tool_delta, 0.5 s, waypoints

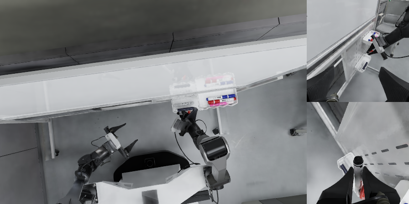R 166 1498 27, -28 78 56, 39 -44 81, 14. L -90 1313 -62, 75 38 54, 59 0 -81, 79. Camera 1339, 1 100 6, 100 -1 0

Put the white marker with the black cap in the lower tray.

R420479620508465455486 L500500500500500500501
